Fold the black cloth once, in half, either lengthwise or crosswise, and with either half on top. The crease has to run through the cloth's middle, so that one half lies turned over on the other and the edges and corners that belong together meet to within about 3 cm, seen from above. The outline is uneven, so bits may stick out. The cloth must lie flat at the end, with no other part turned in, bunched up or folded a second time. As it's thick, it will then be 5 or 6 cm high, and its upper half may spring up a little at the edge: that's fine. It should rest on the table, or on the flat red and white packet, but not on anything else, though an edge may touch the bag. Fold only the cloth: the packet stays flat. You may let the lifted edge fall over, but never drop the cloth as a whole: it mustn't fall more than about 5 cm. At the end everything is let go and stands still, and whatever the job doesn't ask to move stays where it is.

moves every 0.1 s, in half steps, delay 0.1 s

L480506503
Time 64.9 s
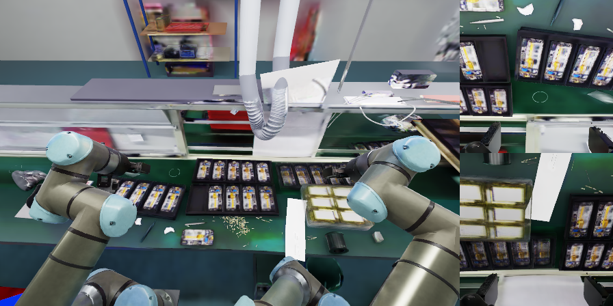C546 R592643359499588547400497503087 L410642366500587549400498504088

L462512508498502502500
L419526516496504506500
L395536523494506508500
L363546528492506510500
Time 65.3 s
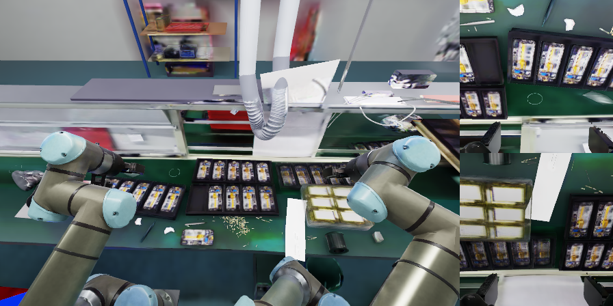C546 R592643359499588547400497503087 L401645368499588548400496506088

L357550529492506510500
L351554529493506512500
L351552529493508512500
L351556531493508512494
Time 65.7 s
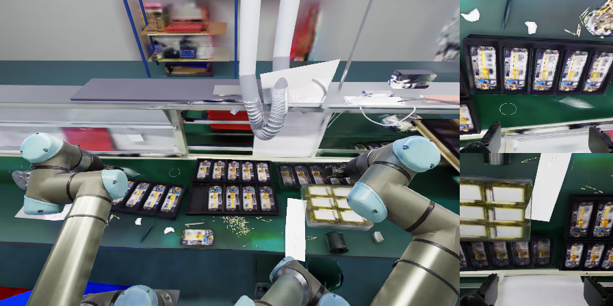C546 R592643359499588547400497503087 L376654373495590544401490510088

L351556531492508510494
L353558531492506510487
L353558531492506510492
L355562529492506510485
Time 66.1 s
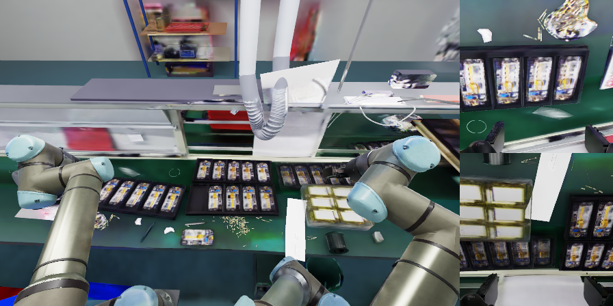C546 R592643359499588547400497503087 L349665378491591539403484515078

L355566529492508510491
L357568529492508510484
L357570529493508512491
L359574527493506512485
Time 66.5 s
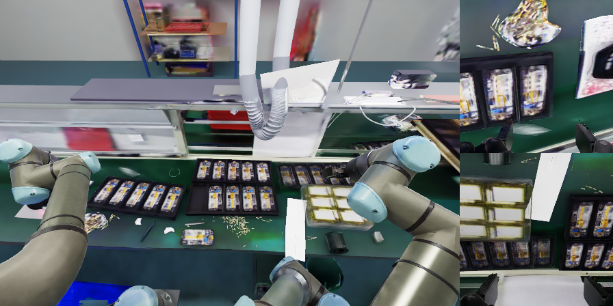C546 R592643359499588547400497503087 L323677384486592536405478521063

L359576527493506512492
L361580527492506510485
L363582528492508510492
L365588526492508510486
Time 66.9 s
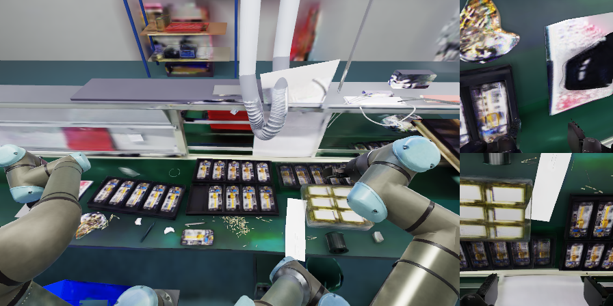C546 R592643359499588547400497503087 L298691388481593532407472526047

L367590526493508512494
L383586521494506510494
L399578521494504510500
L435556513496502506500
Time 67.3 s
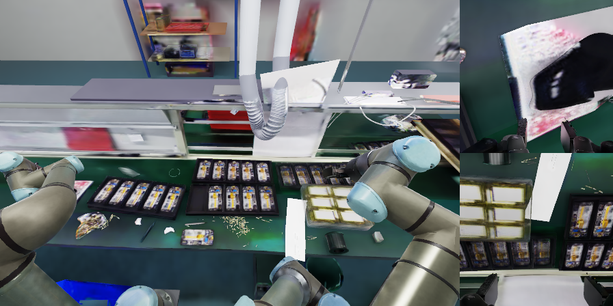C546 R592643359499588547400497503087 L276706393476593529411467531038

L456536508
L482514501
L490506500
hold
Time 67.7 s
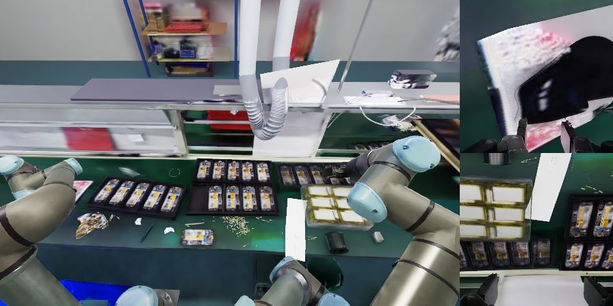C546 R592643359499588547400497503087 L269712394475593528412466532038

hold
L502516510506500498500
L505530518512500493500
L509562532525500487500
L512582537535498480500
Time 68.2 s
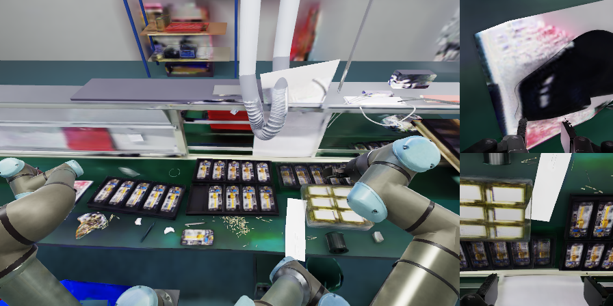C546 R592643359499588547400497503087 L269715397477592533411466530038

L512596537539496480500
L511592529535496480500
L507580520529498485500
L505570512525498485500
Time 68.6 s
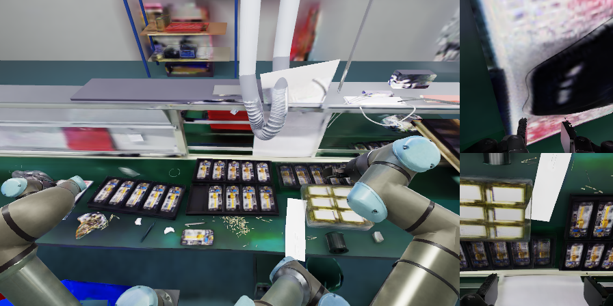C546 R592643359499588547400497503087 L271731403486584552407471522038

L502554506520498489500
L502544502516498491500
L502528500510500494500
L502518500506500496500
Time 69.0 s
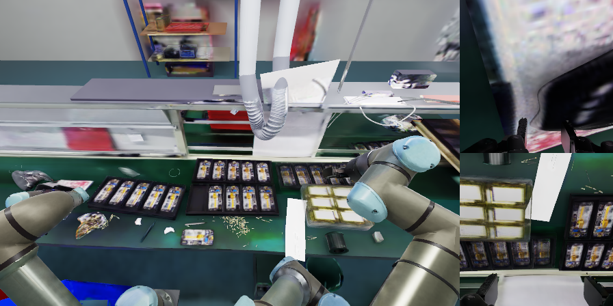C546 R592643359499588547400497503087 L272740404491578562405475518038

L502508500
hold
hold
hold
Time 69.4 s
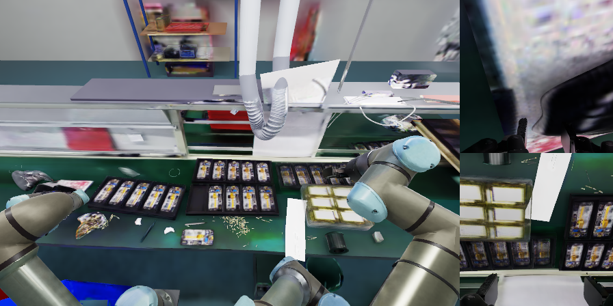C546 R592643359499588547400497503087 L272741404492577564405476517038

L500504500500500500463
L500506500500500500463
L500506500500500500463
L500504500500500500480
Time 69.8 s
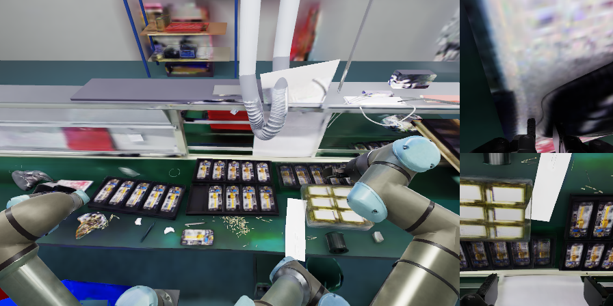C546 R592643359499588547400497503087 L272742404492577564405476517015

L500502500500500500492
L500500500500500500492
L500500500500500500492
hold
L500488500504498500492
L502474500506498498492
L498448498512494495492
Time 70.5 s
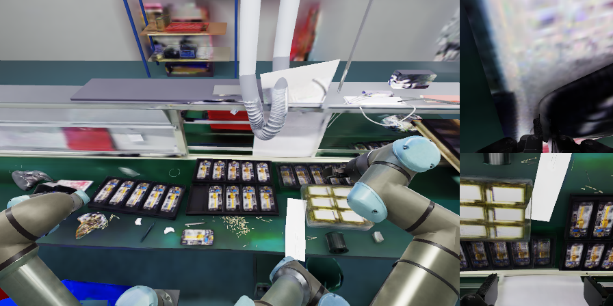C546 R592643359499588547400497503087 L272742404492576564404476517009

L494424498516494495492
L482410497517490483492
L474406497517490473492
L458408496516488465492
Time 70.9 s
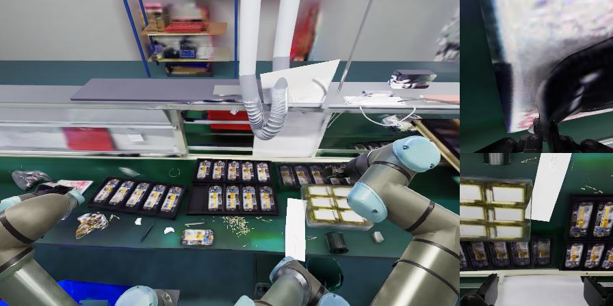C546 R592643359499588547400497503087 L270730404494571571402482510009

L452414492516488467492
L437424489514486467492
L431436487514486467492
L421448484512484467492
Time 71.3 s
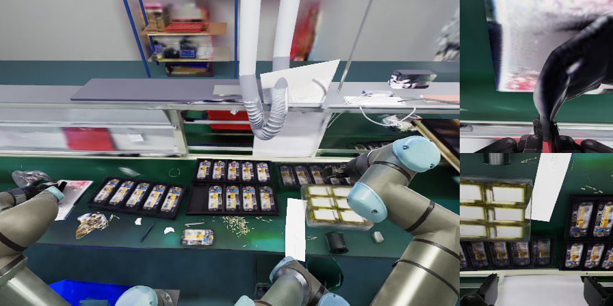C546 R592643359499588547400497503087 L261716402503564577400502501009

L417456482512482467492
L413472480508482468492
L413480482508484468492
L411496482506486468492
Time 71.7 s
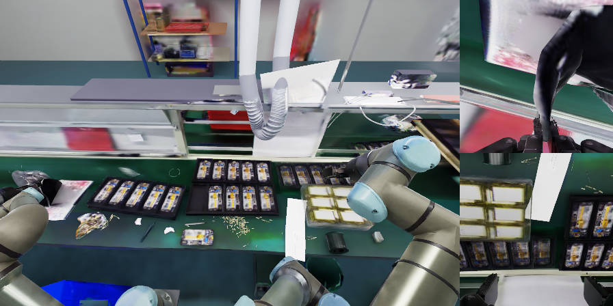C546 R592643359499588547400497503087 L246708399507557582403523492009

L409506482506486468492
L409520482503488470492
L411530482503490472492
L425540483501494480492
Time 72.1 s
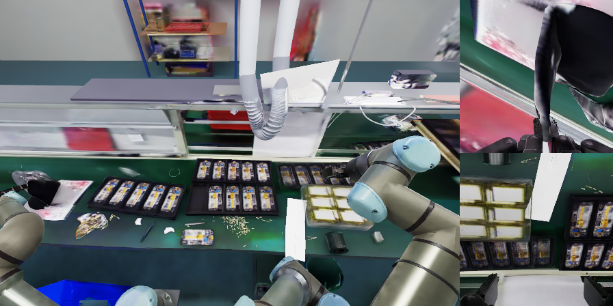C546 R592643359499588547400497503087 L230710396511553584410542485009

L435544485501494488492
L457542490
L468538494
L484526497
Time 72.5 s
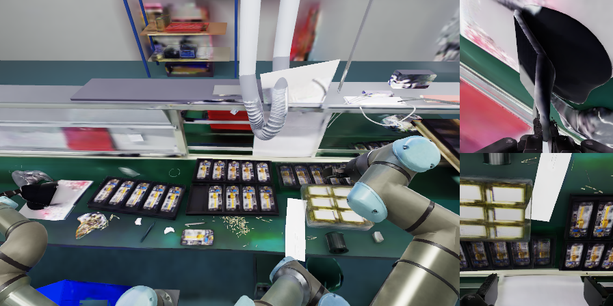C546 R592643359499588547400497503087 L219717394512552585414549482009

L490516498
L498506500
hold
hold
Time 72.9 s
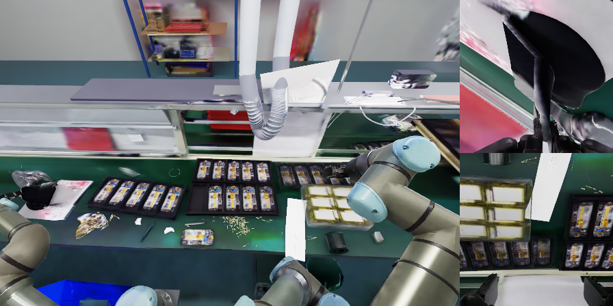C546 R592643359499588547400497503087 L218720394512552585414549482009

hold
L500498498500502500540
L500498498500502500540
L500496496496502502540
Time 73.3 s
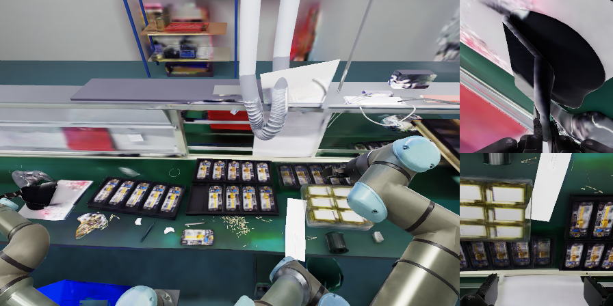C546 R592643359499588547400497503087 L218720394512552585414549483015

L500492496492500504540
L500482494484504509540
L502466494479506513540
L504458494473508519528
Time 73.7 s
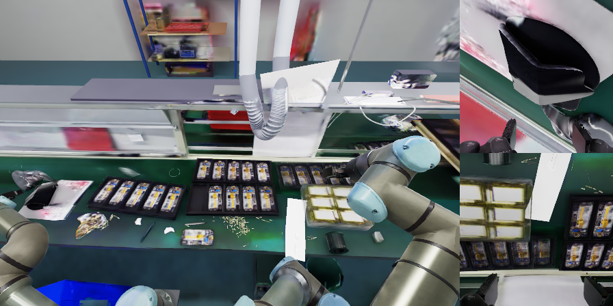C546 R592643359499588547400497503087 L218720392512557581413545481066

L506452496469508523515
L510450502467508524500
L512450503465510524500
L514448509465510524500
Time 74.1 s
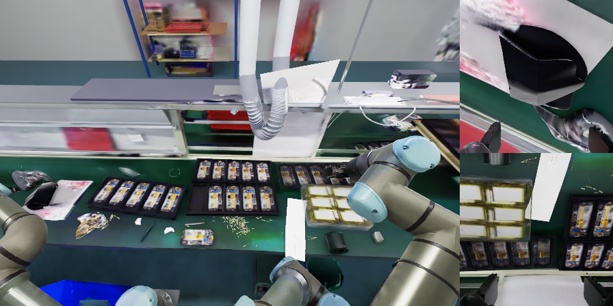C546 R592643359499588547400497503087 L218713391506573568407529478088

L517452511465510524500
L519454515467508524500
L519454517467508524500
L515464515475508517500
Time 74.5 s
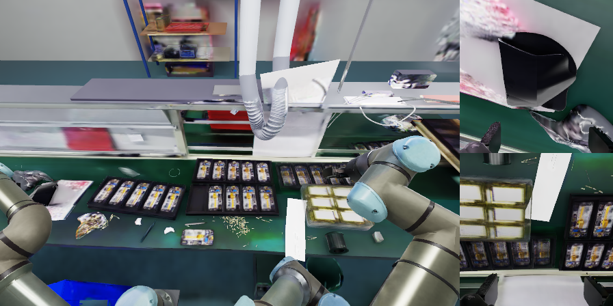C546 R592643359499588547400497503087 L221706393498586550403510479088

L511474512482506511500
L506484504494502504500
L504496502
L502492502
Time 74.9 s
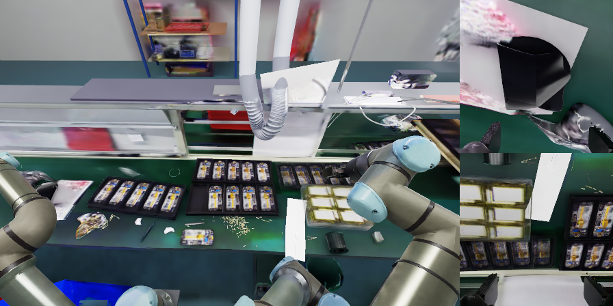C546 R592643359499588547400497503087 L222703395494591541402502480088

L500490502
L502496500
hold
hold
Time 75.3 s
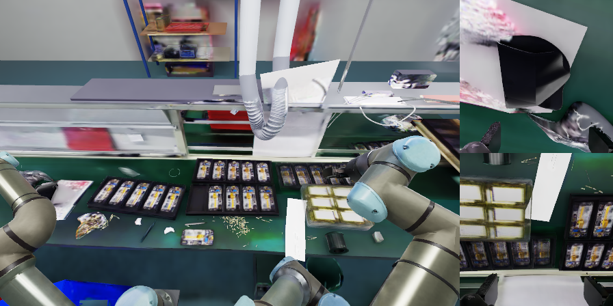C546 R592643359499588547400497503087 L222702395493591542402502480088

hold
hold
hold
hold
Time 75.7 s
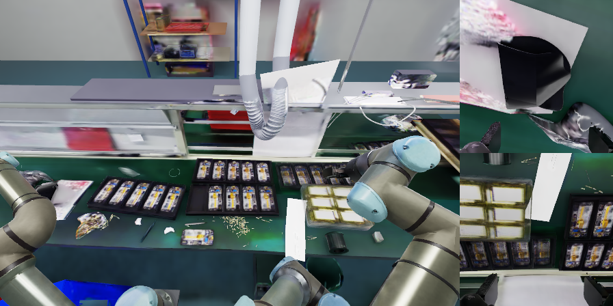C546 R592643359499588547400497503087 L223702395494591542402502480088

hold
hold
hold
hold
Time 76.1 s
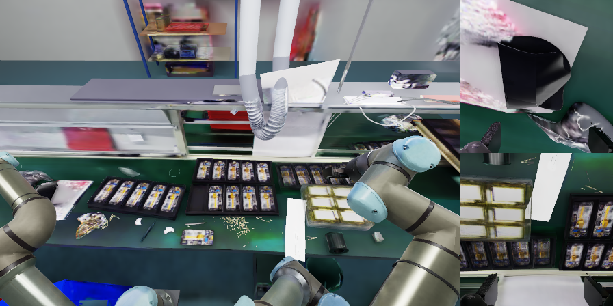C546 R592643359499588547400497503087 L223702395494591542402502481088

hold
hold
hold
hold
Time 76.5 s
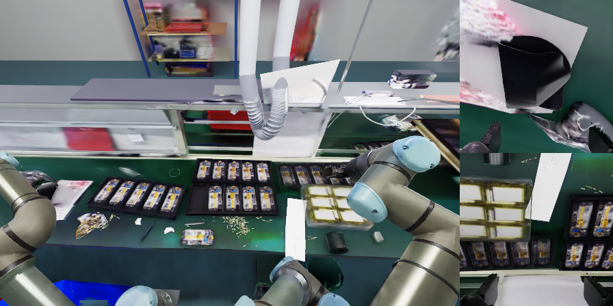C546 R592643359499588547400497503087 L223702395494591542402502481088

done
